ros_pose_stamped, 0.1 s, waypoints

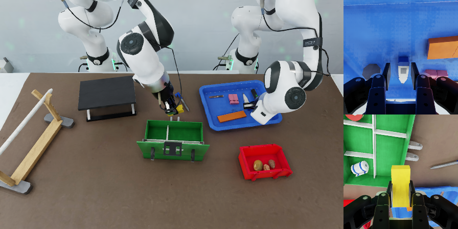R 490 -1 150, -5 35 -94, -100 -10 2, 26. L 375 359 25, -57 -5 -82, 10 -99 -1, 34. Camera 1034 -25 847, -60 1 -80, 1 100 1
right_pose: {position: {x: 0.4898, y: -0.0008, z: 0.1500}, orientation: {x: -0.727, y: 0.663, z: 0.141, w: 0.113}}
right_gripper: {position: 0.0261}
left_pose: {position: {x: 0.3746, y: 0.3586, z: 0.0254}, orientation: {x: 0.953, y: 0.050, z: -0.300, w: 0.009}}
left_gripper: {position: 0.0339}

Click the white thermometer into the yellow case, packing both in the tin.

right_pose: {position: {x: 0.4907, y: -0.0006, z: 0.1503}, orientation: {x: -0.725, y: 0.665, z: 0.138, w: 0.112}}
right_gripper: {position: 0.0000}
left_pose: {position: {x: 0.3771, y: 0.3548, z: 0.0229}, orientation: {x: 0.955, y: 0.048, z: -0.292, w: 0.014}}
left_gripper: {position: 0.0342}
